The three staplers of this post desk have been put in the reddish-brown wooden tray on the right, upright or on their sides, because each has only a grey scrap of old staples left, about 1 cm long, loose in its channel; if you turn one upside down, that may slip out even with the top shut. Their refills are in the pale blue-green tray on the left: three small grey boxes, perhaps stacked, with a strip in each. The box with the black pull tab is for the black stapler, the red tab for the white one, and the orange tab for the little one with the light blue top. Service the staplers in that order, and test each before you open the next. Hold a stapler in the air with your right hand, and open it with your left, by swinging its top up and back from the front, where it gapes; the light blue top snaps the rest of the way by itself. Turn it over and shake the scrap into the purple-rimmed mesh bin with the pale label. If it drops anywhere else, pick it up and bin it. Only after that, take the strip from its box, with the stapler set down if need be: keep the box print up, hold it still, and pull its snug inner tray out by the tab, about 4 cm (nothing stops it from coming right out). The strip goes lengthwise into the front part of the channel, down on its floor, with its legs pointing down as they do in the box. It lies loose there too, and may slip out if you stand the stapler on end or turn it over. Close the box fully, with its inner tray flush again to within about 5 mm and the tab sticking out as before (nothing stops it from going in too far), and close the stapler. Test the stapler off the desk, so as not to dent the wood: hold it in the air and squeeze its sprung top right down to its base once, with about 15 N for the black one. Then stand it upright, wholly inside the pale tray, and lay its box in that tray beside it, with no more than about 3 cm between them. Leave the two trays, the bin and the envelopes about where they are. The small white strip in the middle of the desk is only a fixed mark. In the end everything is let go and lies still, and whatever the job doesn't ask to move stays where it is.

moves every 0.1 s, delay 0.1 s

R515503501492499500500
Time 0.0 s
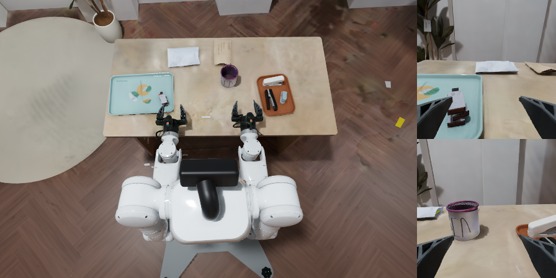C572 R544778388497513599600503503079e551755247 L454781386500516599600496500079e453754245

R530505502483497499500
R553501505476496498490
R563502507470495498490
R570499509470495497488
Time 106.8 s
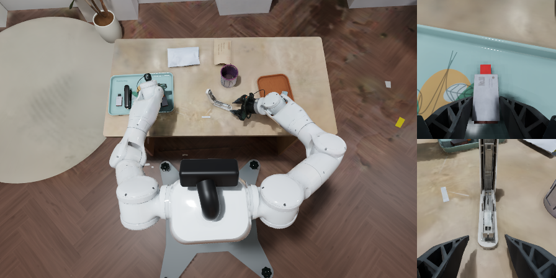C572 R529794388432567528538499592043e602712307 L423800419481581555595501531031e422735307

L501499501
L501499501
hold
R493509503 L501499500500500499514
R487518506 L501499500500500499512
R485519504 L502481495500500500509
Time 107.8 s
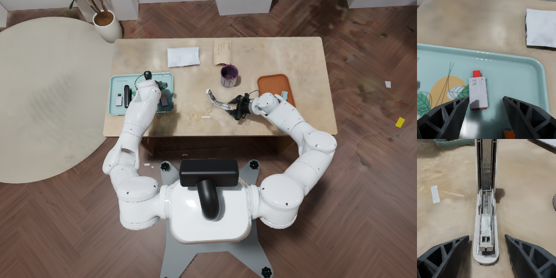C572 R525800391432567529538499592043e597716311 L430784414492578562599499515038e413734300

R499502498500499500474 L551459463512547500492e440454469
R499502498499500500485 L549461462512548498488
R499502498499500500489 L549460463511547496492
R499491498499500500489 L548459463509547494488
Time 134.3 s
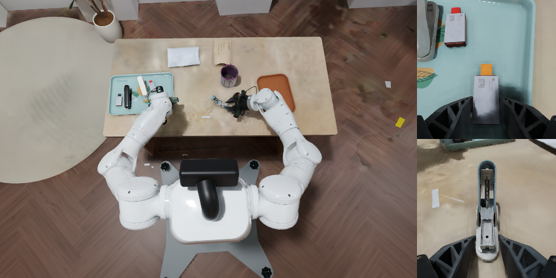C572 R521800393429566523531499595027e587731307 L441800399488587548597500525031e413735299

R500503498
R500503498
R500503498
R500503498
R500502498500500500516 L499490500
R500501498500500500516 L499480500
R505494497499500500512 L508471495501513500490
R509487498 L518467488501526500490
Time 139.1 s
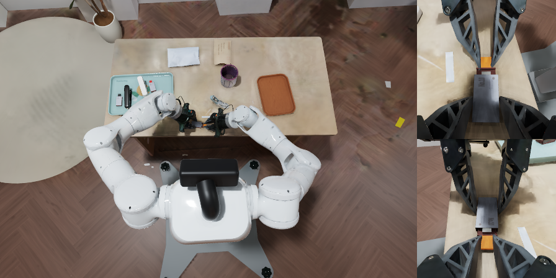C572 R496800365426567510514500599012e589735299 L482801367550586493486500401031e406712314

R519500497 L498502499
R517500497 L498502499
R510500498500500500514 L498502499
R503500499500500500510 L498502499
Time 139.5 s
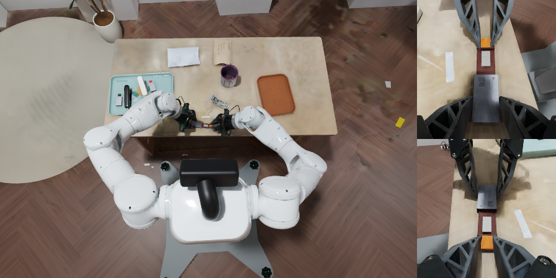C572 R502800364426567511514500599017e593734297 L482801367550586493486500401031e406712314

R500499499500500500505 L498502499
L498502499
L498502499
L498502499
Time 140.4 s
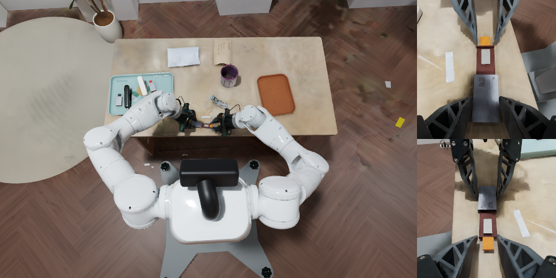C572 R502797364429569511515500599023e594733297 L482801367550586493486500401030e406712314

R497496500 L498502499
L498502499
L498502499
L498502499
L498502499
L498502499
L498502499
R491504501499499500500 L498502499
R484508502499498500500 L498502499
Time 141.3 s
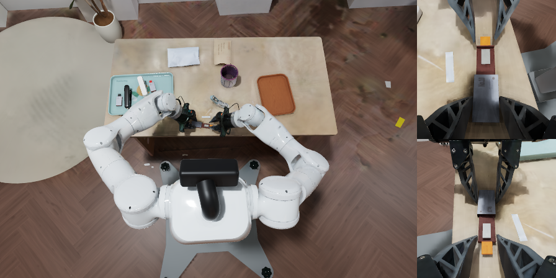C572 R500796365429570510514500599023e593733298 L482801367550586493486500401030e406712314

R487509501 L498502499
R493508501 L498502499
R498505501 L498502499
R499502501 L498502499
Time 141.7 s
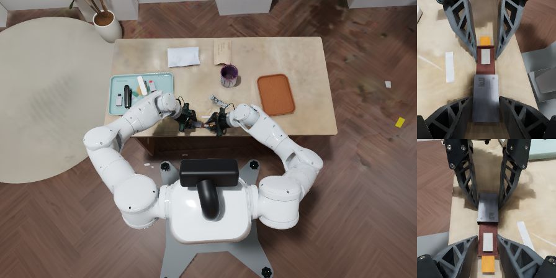C572 R497799365429570509512500599023e590734300 L482801367550586493486500401030e406712314

R500501501501500500485 L498502499
R500500501501500501485 L498502499
R500500500500500501492 L498502499
L498502499
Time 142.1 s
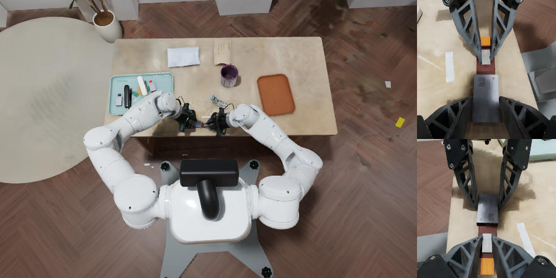C572 R496799365428569509512500599010e589734300 L482801367550586493486500401030e406712314

L498502499
L498502499
L498502499
L498502499
L498502499
L498502499
L498502499
L498502499
L498502499
L498502499
R499497500 L498502499
R498493500 L498502499
R500478502 L498502499
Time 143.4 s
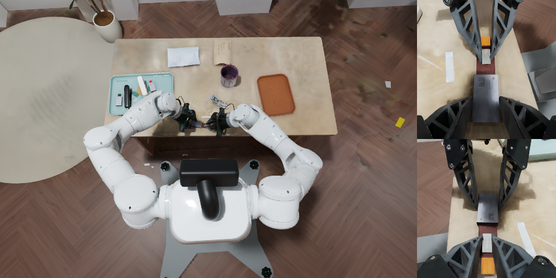C572 R496799365428569509512500599010e590734300 L482801367550586493486500401030e406712314

R502465505500501499500 L498502499
R519469527501505497500 L498502499
R534480544500507496500 L498502499
R545490555500510495500 L498502499
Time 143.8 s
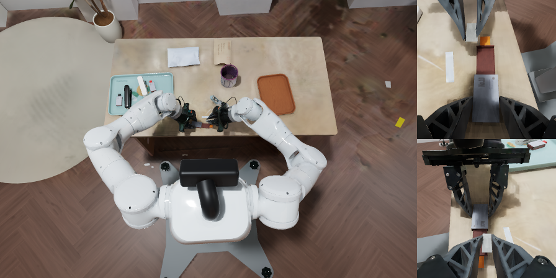C572 R501789371430571510516501599010e592731302 L482801367550586493486500401030e406712314

R545493556500510495500 L498502499
R536499545500508496500 L498502499
R527503536500507497500 L498502499
R514513519500504498500 L498502499
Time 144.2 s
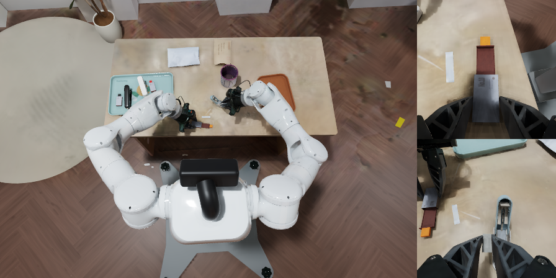C572 R519788392437576519529500596010e590726308 L482801367550586493486500401030e406712314

R504519507 L498502499
R498514500 L498502499
R498506499 L498502499
L498502499
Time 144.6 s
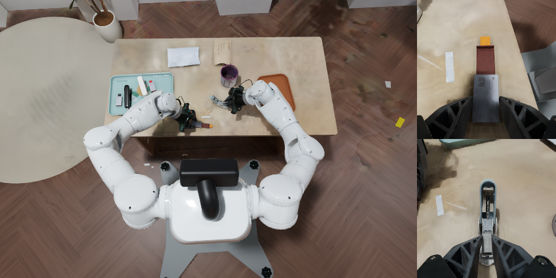C572 R520793393438576520531500595010e588727310 L482801367550586493486500401030e406712314

L498502499
L498502499
L498502499
L498502499
L498502499
L498502499
L498502499
R500501500499501500500 L498502499
R500503500 L498502499
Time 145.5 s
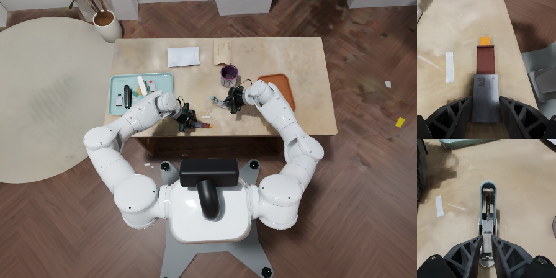C572 R520793393438576520531500595010e588727310 L482801367550586493486500401030e406712314

R500505500 L498502499
R500504500 L498502499
R500502499 L498502499
L498502499
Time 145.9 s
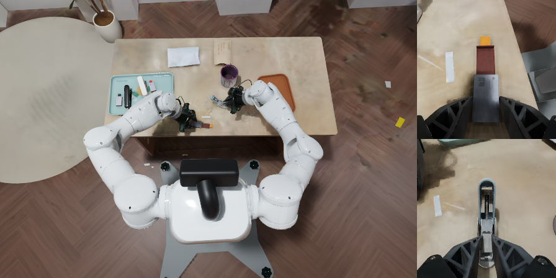C572 R519794394438576520531500595010e588727310 L482801367550586493486500401030e406712314

L498502499
L498502499
L498502499
L498502499
L498502499
L498502499
R501500500500500500506 L498502499
R501500500500500500506 L498502499
L498502499
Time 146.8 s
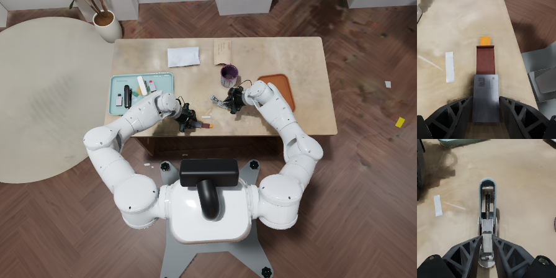C572 R519794394438576520531500595015e588727310 L482801367550586493486500401030e406712314

L498502499
L498502499
L498502499
R501490500 L498502499
R502480499 L498502499
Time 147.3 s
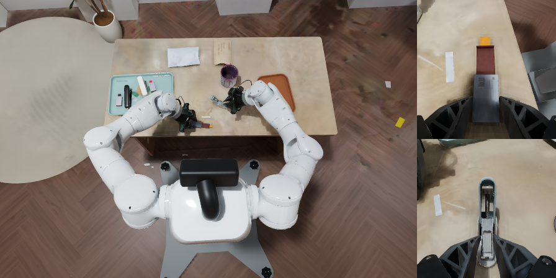C572 R520794393439576520531501595015e588727309 L482801367550586493486500401030e406712314

R492484481502496503507 L498502499
R481494461502492505507 L498502499
R471511444501489506512 L498502499
R466516441502488508509 L498502499
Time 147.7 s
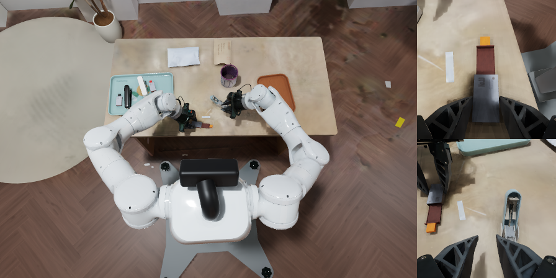C572 R515790383434573517524500597023e593727304 L482801367550586493486500401030e406712314

R470521449501490506509 L498502499
R476522460500493504505 L498502499
R483518480500496503500 L498502499
R488516492 L498502499
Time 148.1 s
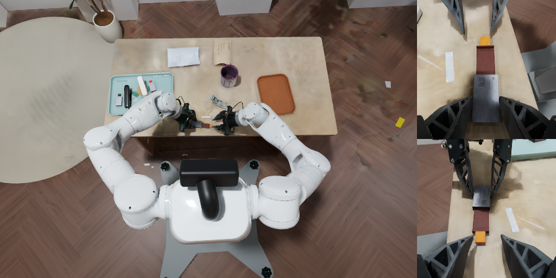C572 R505797365427567509512500599034e595732297 L482801367550586493486500401030e406712314

R495508501500500500475 L498502499
R497503500500500500475 L498502499
R499500501500500500485 L498502499
L498502499
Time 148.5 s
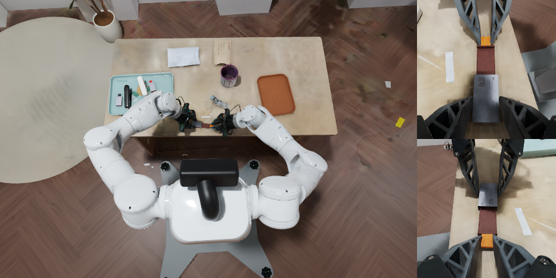C572 R503800364426567508511500599012e593733297 L482801367550586493486500401030e406712314

L498502499
L498502499
R499498500500500500505 L498502499
R499495500 L498502499
R492496501 L498502499
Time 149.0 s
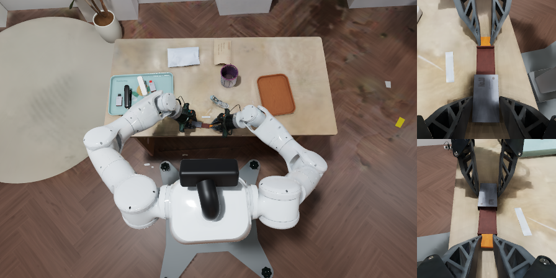C572 R502800364426567508511501599012e592733297 L482801367550586493486500401030e406712314

R485497503 L498502499
R479499503 L498502499
R478501503 L498502499
R482502502 L498502499
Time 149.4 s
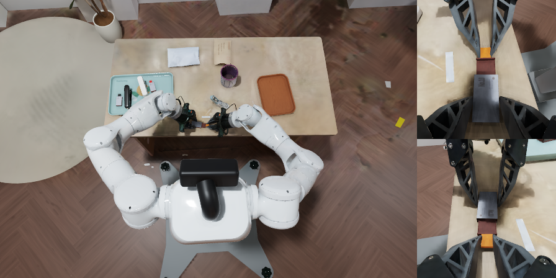C572 R497800365426567508512500599012e590735299 L482801367550586493486500401030e406712314

R485502501e488508501 L498502499
R492501500e493506499 L498502499
R496500500 L498502499
L498502499
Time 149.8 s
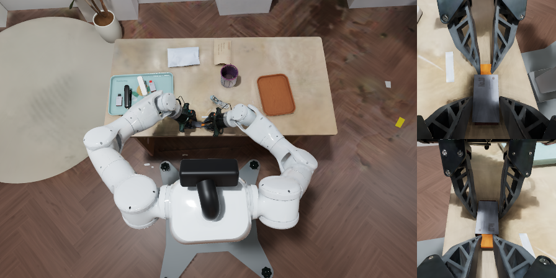C572 R492800366426567508511500599012e586737300 L482801367550586493486500401030e406712314

L498502499
L498502499
L498502499
L498502499
L498502499
R500500499500500500514 L498502499
R500500499500500500511 L498502499
R500500500500500500506 L498502499
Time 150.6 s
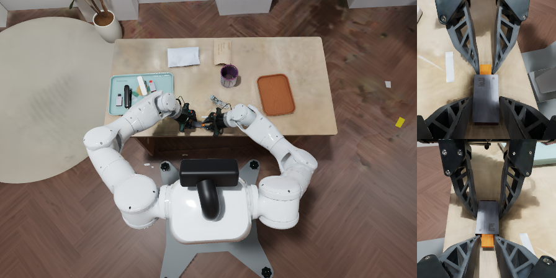C572 R492800365426567508511500599023e586737300 L482801367550586493486500401030e406712314

L498502499
L498502499
L498502499
L498502499
L498502499
R509487500 L498490499500499501490
R517474500 L497478500500498501490
R530464515501504500500 L485476513500479499490
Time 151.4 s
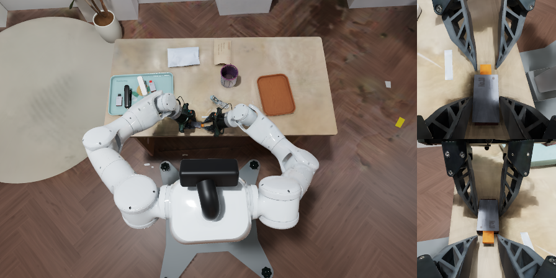C572 R495796365426567508511501599023e589735300 L481798367549587493487499401030e404711311

R537460528501507500500 L473481526501460499490
R546473539501509499500 L463491527501454500490
R549488543501510499500 L467492525501455499490
R549509542501510499512 L465494526500454499490
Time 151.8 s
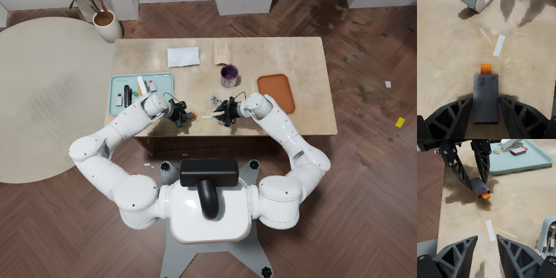C572 R512785378428567516522501597023e594730300 L467793378543587525550500413031e397713302

R546520540501509500512 L465494526500454499490
R532524527499507500516 L465494526501454499490e508533481
R521520518499505500510 L467494526501454499490e517537487
R508510508500502500505 L468498525500454498490
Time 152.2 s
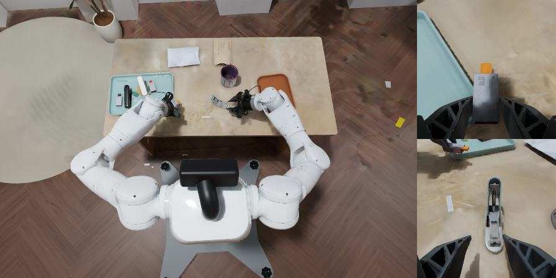C572 R525792390429567523531500595041e593729302 L453792388521587545589501455030e397721296

R503504502 L465500526500453498490
L477511517500470498490
L492520508500488499490e509505506
L497518503500496500490e501498505
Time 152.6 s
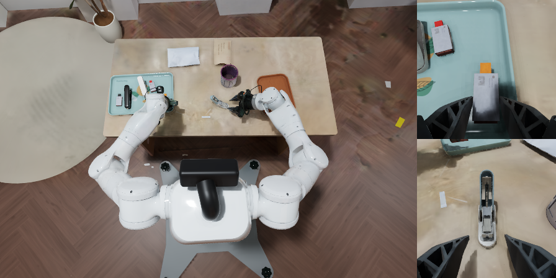C572 R526794391430567524533500594043e592729303 L442795396498587550600500504030e406732295

L501511502
L501503502
L501500502
L501498501
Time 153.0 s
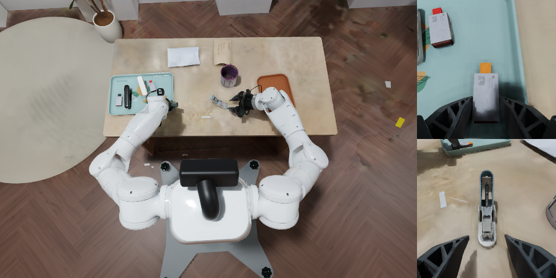C572 R526794391430567524533500595043e592729303 L442800396496587549600501506030e407732297

L501498501
L501498501
L501498501
L501498501
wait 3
R493509503500498500500 L500499501500500500514
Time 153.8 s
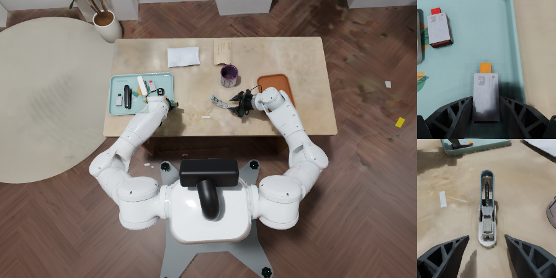C572 R526794391430567524533500595043e592730303 L442800396497587549600500506030e407731296

R487518505500497500500 L500499501500500500512
R487517505 L500484496500500500509
R491512505 L501470492
R496505504 L516458490507516499494
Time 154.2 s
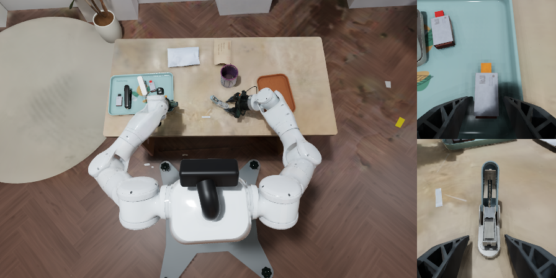C572 R522800392429567522530500595043e587731306 L442795395497587549600500506041e405730296

R499501502 L531455487512530499494e465469483
R501499502500499500471 L538462483514538498488e464463483
R501499501500499500471 L543468485514541495492
R500499501500500500483 L541471483513542493488
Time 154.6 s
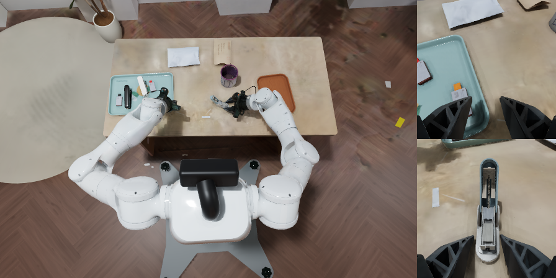C572 R521801393429567522529500596029e586731307 L455778391524577560593499464031e394720290

R500500500500500500488 L541470484513542492492
R500488499500500500488 L540470484511541490487
R500475499500500501488 L538471486509540488491
R489461491502493510490 L535471489507539487490
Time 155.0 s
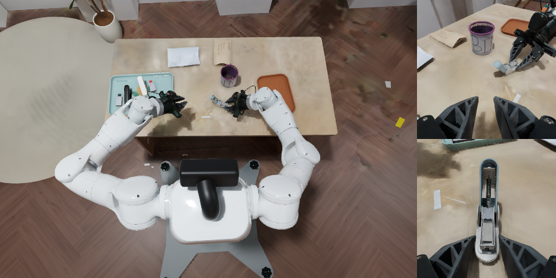C572 R520796393429567521530501596027e587731307 L476763383572557539547499412014e391712292

R479456481504486518490 L536472490505538487494
R476458477504483522490 L527479495503528490500
R475460475503483523490 L518486498501519493500e523511526
R479468481502487518490 L507494500500509497500e513508512
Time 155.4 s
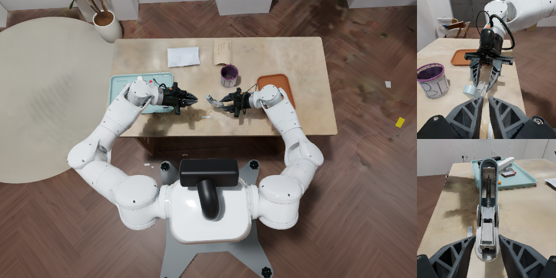C572 R510778383409541505506501600027e588730306 L488754378590543504505500400006e397714302

R483475485502489514490 L502497503
R491487493501494508490
R497496500 L501502499
R500498501 L501502499
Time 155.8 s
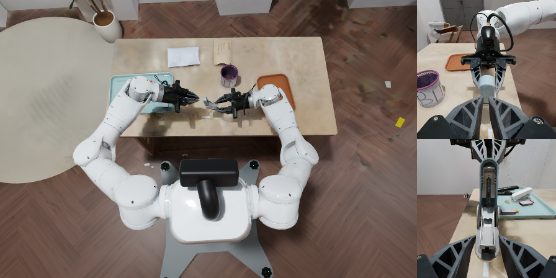C572 R506772379405530496496500600027e585732307 L488753379591542503504500400006e399715304

R500498501
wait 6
L513498500500500504500
L525497500500500508500
L540495500500501519500
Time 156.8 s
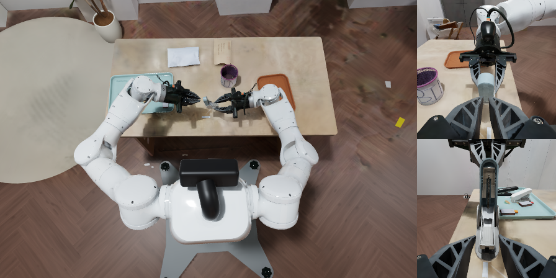C572 R506772379404529496496500600027e585731308 L491754379589546503504499400006e401715307

L545499501500501529500
L544505500501502530500
L534519500501501530500
L519521501500501522500
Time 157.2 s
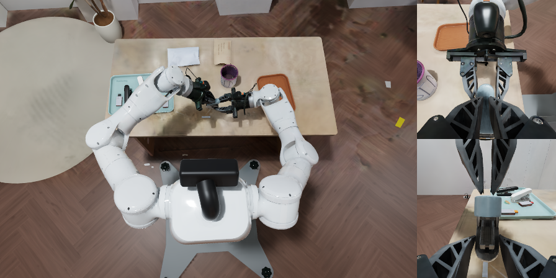C572 R506772379404529496496500600027e585731308 L507758379564577502504499400006e412710319

L509516501500501515500
L500510503500499508500
L501502500
L490492501500500502514
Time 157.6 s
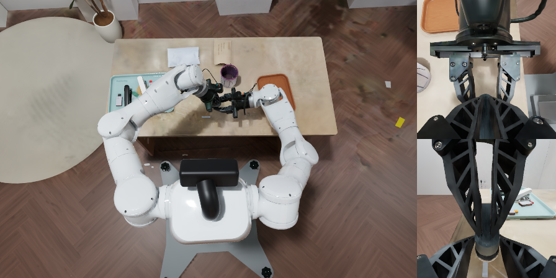C572 R506772379404529496496500600027e585731308 L511763379549587501503499400006e420706326

L483483500500500503514
L472486502501499506528
L464495501501500508521
L477512500500500506515
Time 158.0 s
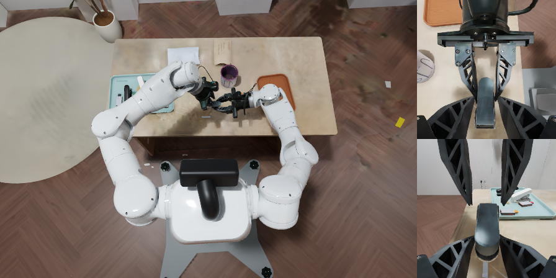C572 R506772379404529496496500600027e585731308 L503759379543590501503499400033e418702326

L494523500500500504505
L504524499
L505518500
L503509501500499500472
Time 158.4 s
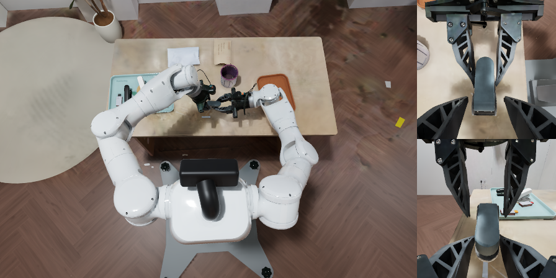C572 R506772379404529496496500600027e585731308 L501767379539592501503499400042e417703325

L500503500500499500472
L500500501501500500483
L500500500500500500488
L500500500500500500488
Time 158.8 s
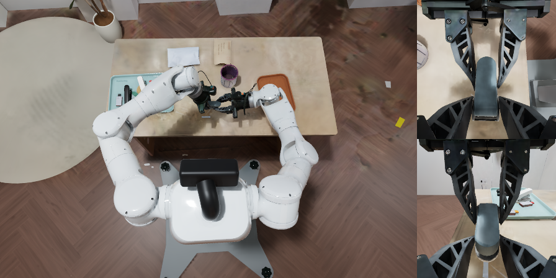C572 R506772379404529496496500600027e585731308 L501768379539592501503500400028e418703325

L500499500500500500488
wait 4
R500500500500500500517
R500500500500500500517
R513496500500500500508
R526492500
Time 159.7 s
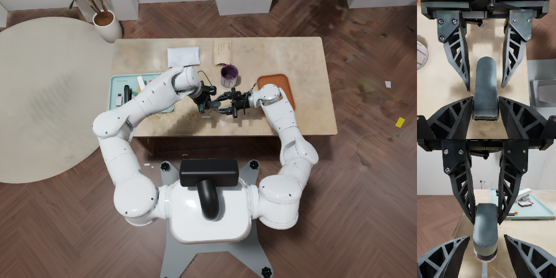C572 R507771379404529496496500600042e585731307 L501768379539592501503500400028e418704325

R528491502494503502516 L497499501501497499490
R521491501488505505518 L494498501501495498490
R506493500475510510516e504500496 L488497503501490495490
R494494501464515514507e502506491 L485495504502486493490
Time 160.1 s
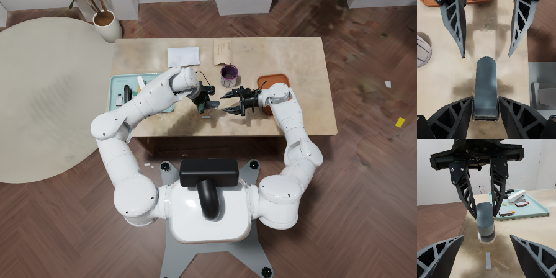C572 R515765381402519501504520598059e588731305 L499767380542591505511500401028e414705322

R486499498457516516500 L481495504503482493490
R482496498454517518500 L481494503503481492490e475512475
R476493499454518519500 L480493503502482492490e477512474
R473492500455518519500 L478494504503482493490
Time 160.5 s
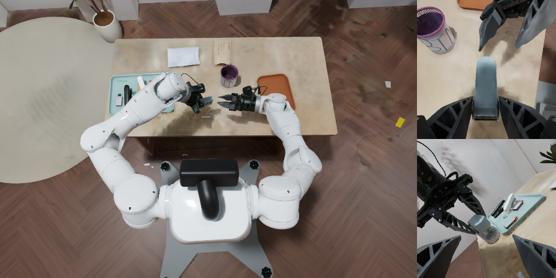C572 R508763383402502521515578561062e587738297 L490764382548586520537502407028e405711313

R472492500458516519500 L482494504503483492490
R474491501461515518500 L483495502502484493490
R474492505471512513500 L487496502501487495490e489505483
R473492507478509510500 L491497501501491496490e490498489
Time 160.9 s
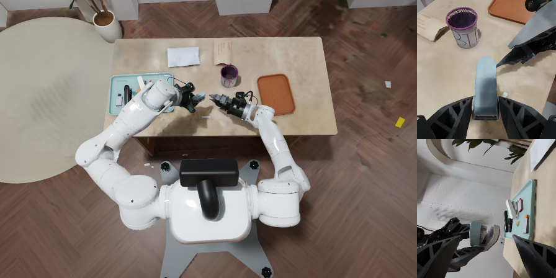C572 R498761385410499543502600507062e579747286 L484761383550580534557499418028e400717304

R471494511490505506500 L494499502501496499490
R471496513498501502500e486500516
R482498509500500501487e495497514
R492499502500499500487 Le497494501
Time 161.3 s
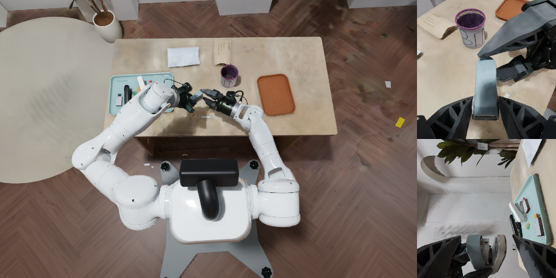C572 R489759389412498547497600498060e572750286 L483761384549579536560499420028e398716302

R498502499500500500492 Le497494501
L498500502
hold
hold
